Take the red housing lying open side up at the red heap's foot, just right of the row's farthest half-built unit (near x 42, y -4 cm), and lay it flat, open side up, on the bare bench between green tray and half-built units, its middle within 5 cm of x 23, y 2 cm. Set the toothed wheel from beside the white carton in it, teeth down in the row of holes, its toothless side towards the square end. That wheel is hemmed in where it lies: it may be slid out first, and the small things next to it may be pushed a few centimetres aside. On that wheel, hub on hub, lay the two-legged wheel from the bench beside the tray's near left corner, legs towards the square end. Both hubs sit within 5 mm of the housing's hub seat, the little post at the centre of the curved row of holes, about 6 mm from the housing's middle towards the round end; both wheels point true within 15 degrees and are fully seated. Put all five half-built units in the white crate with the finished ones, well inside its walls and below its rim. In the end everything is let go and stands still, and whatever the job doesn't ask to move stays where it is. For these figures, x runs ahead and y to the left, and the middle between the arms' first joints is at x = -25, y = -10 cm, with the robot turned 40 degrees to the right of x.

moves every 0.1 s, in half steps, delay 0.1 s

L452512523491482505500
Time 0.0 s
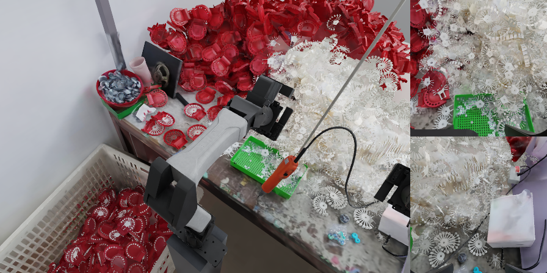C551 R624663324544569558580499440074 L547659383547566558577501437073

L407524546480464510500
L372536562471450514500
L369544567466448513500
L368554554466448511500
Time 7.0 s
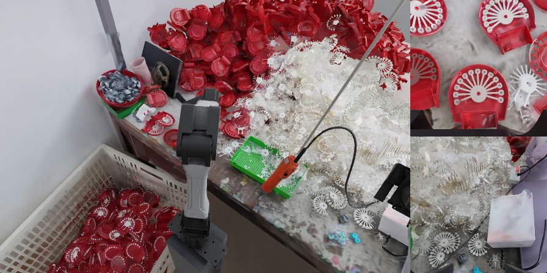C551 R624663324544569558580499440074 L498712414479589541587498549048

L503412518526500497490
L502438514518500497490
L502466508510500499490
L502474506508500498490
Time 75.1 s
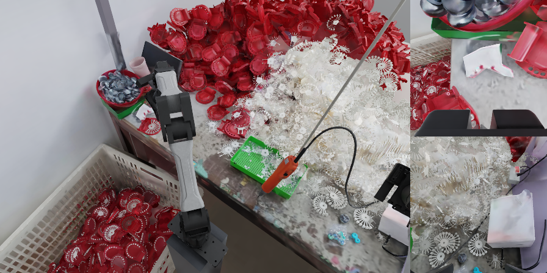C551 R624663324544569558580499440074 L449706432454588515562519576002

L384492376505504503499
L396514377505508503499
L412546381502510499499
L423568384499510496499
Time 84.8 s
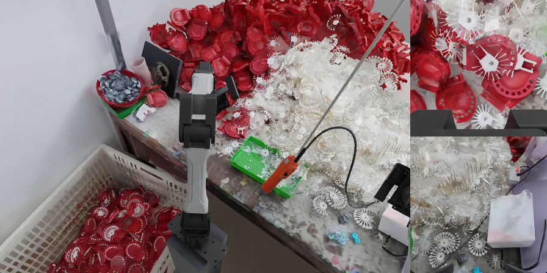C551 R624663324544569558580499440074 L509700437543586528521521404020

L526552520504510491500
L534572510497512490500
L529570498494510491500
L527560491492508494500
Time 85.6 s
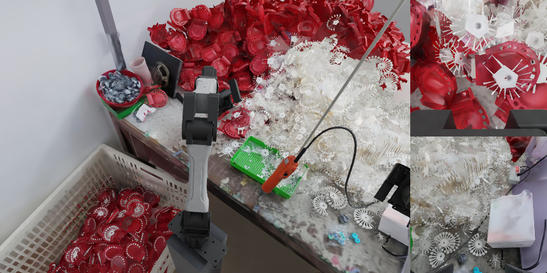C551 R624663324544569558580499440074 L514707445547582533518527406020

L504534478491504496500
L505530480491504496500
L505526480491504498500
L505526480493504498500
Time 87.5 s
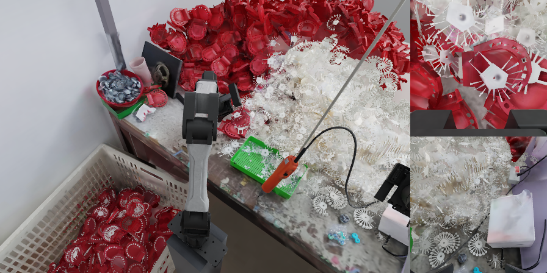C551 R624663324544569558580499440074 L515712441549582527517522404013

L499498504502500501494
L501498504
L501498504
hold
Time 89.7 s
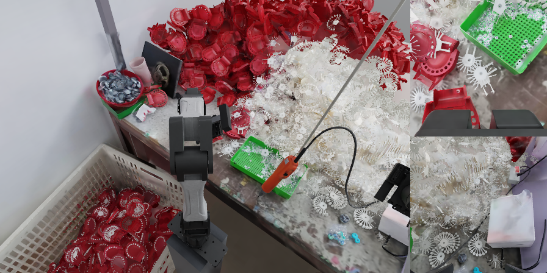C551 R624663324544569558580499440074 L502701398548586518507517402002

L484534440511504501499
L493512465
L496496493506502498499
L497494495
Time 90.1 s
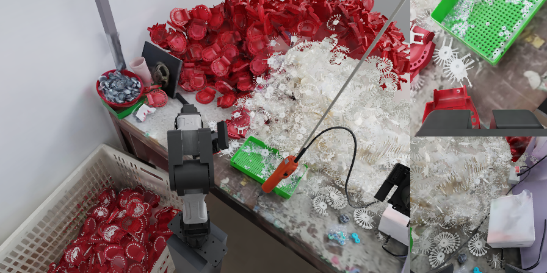C551 R624663324544569558580499440074 L499707390547586520504520402001

L496494493
L498494492
L498496492
L500500494
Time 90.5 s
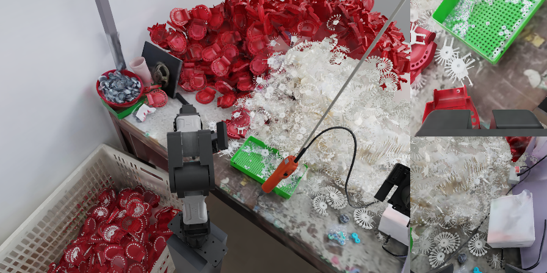C551 R624663324544569558580499440074 L499706390547586521504522403001

L501502496
hold
hold
hold
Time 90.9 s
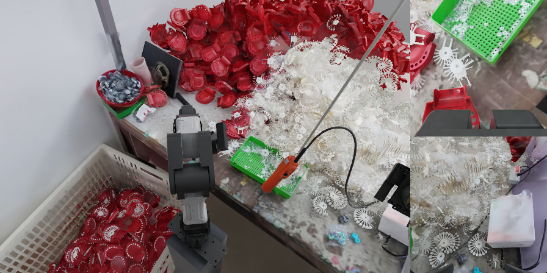C551 R624663324544569558580499440074 L499706389548585521504522403001

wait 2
L499506498498486492499
L501512496496474485499
L504516491492464477499
L507518486486460473499
L508518485484470478499
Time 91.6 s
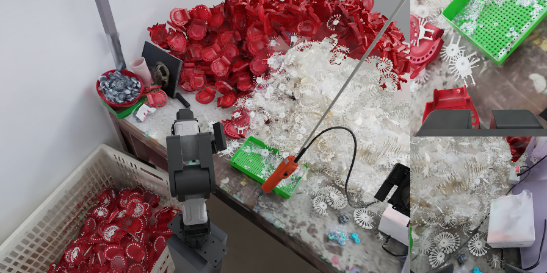C551 R624663324544569558580499440074 L499708389550582528516523404001

L508520483483480484499
L508518490487488489499
L506518490488492493499
L504520491486494495499
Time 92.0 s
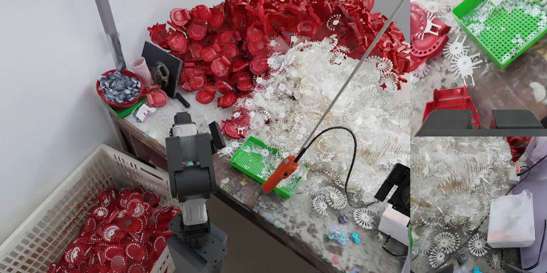C551 R624663324544569558580499440074 L499710388553579530526518405001

L504522491487496497499
L502520491489496497499
L502516493491496498499
L502514493491498498499
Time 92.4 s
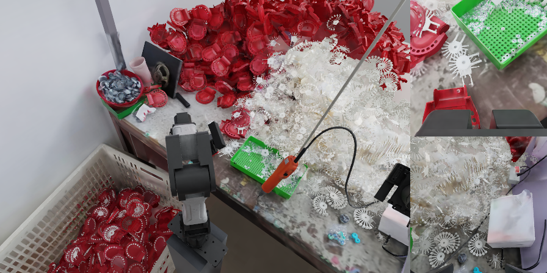C551 R624663324544569558580499440074 L500710388554579529527516405001

L502514493491498498499
L502514493491498498519
L503510495493498498519
L501506496496498499515
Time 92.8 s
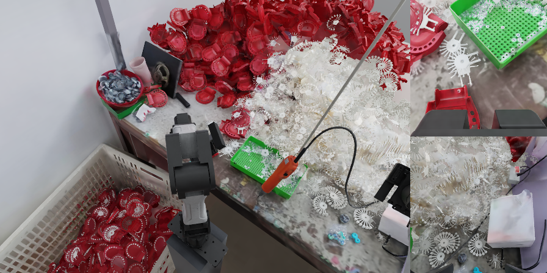C551 R624663324544569558580499440074 L500712387554580527528514405014

hold
hold
hold
hold
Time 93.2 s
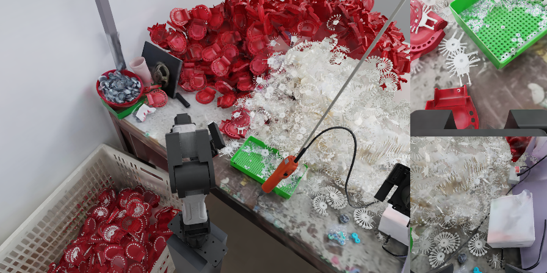C551 R624663324544569558580499440074 L500712387554580527529512405020

hold
L501490502502500501500
L500482506507500502500
L497458513518500504500
L495434520528500505500
L496442518524500504500
L499464511515500502500
L499486504507500502500
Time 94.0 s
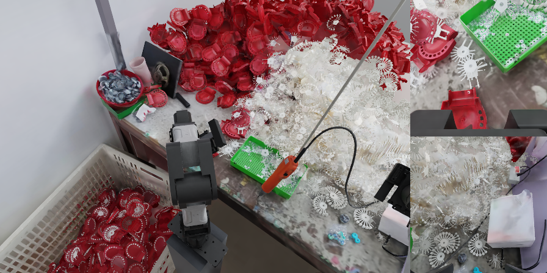C551 R624663324544569558580499440074 L499706389553577535529522407020

L499488502
L499488502
L499488502
L499490502
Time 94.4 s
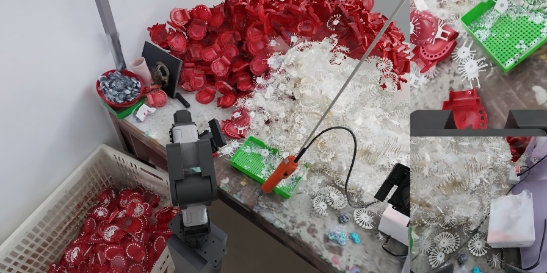C551 R624663324544569558580499440074 L499705389553577535529523407020

L498494501
hold
hold
hold
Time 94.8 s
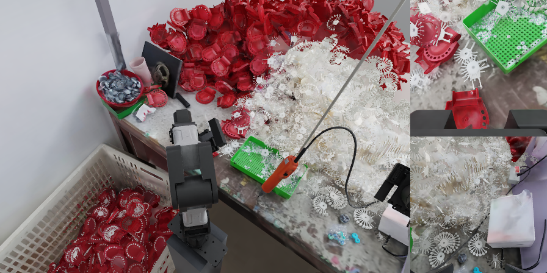C551 R624663324544569558580499440074 L499704389553577537529524407020

hold
R494546493497500503468 L465474499486476502500
R487594489491500506468 L431446498476452504500
R478634479485500512460 L399426519475432509500
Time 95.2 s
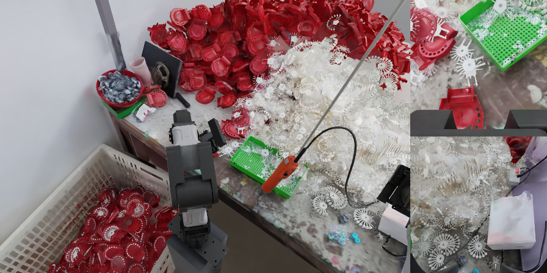C551 R625666324544568559580499440049 L498704386551579533534517407020

R476644473483500513473 L382418540478424512500
R486626487488500509474 L376442538472420512506
R493618498491500506492 L371470535465418509506
R505608511491500506500 L370484531463418510508
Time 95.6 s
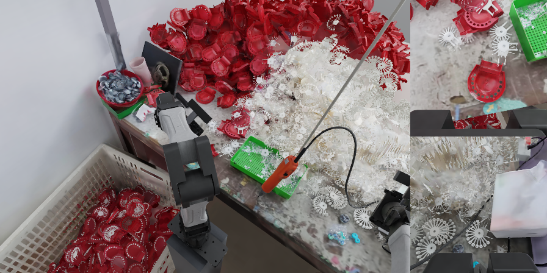C551 R623687322541573555580500440000 L481692390533587537565507425023

R508604514491500506500 L368484532463416510505
R503572510493500506500 L368482532466416511508
R496542499493500506500 L366482534466416511505
R493520496495500503500 L407490523477440508500
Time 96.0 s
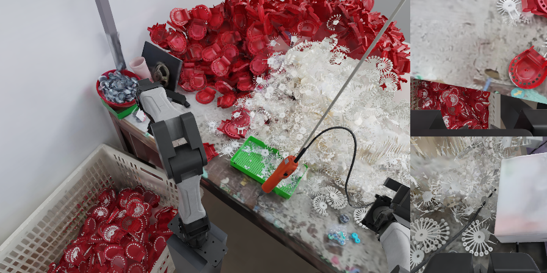C551 R625699325540575553580500440000 L461690394515595527591498458032

R493514498 L446496517489466507500
R493514498 L481498505495484503500
R495514497 L488498509499492502500
R495514497 L491500511
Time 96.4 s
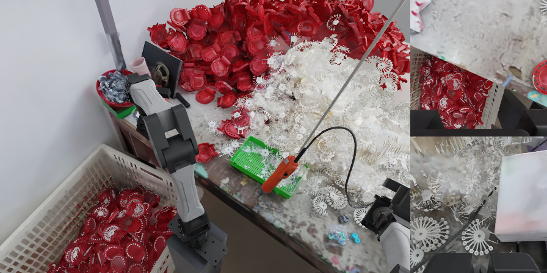C551 R625700324540575553580500440000 L453689395507597522597498476033

R495512497 L491500513
R496508499 L492500510
L496502507
hold
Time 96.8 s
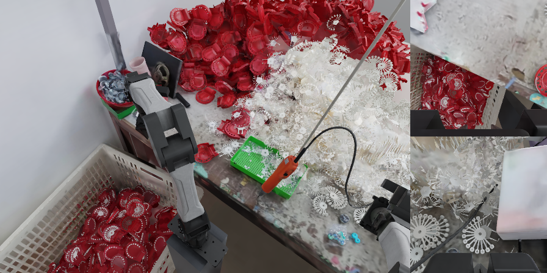C551 R624702324539576552580500440000 L452689397506597523597499477033

hold
hold
hold
R507508511
R514518521
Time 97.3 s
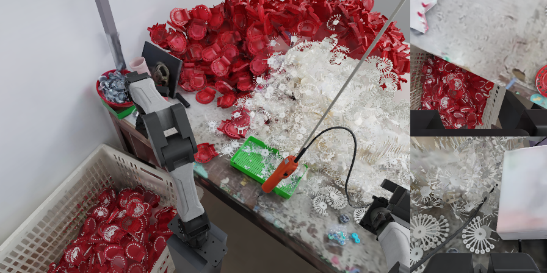C551 R624702324539576552580499440000 L452689397506597523597499477033

R516524527
R519520530
R518512528
R517508524
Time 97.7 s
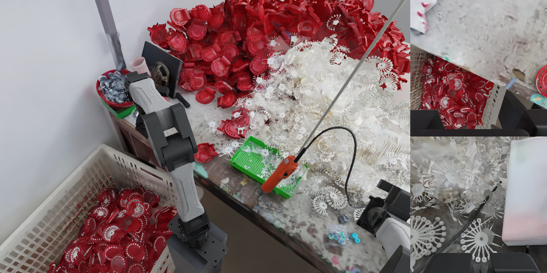C551 R626708327538578550580499440000 L452689397506597523597499477033

R514504521506500498500
R510506516
R507508511
R504510507
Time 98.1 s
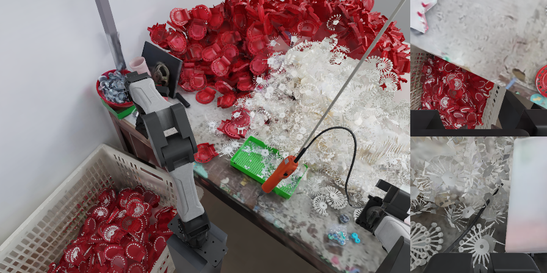C551 R627711329539577551580500440000 L452689397506597523597499477033

R503512503
R500516500
R497514497
R497512495
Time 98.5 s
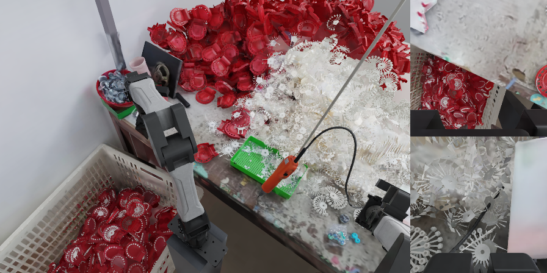C551 R628712331539575553580500440000 L452689397506597523597499477033

R498512492
R498512492
R498512492
R498510492
R498510492
R498510494
R497510495
R497508495
R497508495
R497508495
R497508495
R497508495
R497508497
R497508497
R497508495
R494508493
R490510492
R480510489498504501500
R472510483498506501500
R463510479496508501500
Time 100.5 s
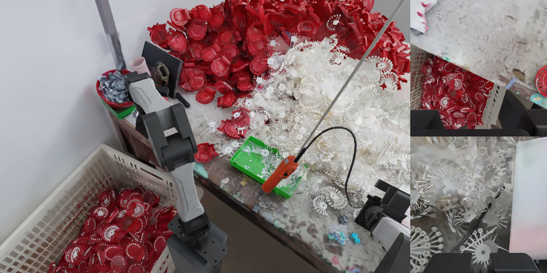C551 R628712331540574554580500440000 L452689397506597523597499477033

R454508475495510503500
R449510472495510505500
R448508475498510507500
R448508475498508507500
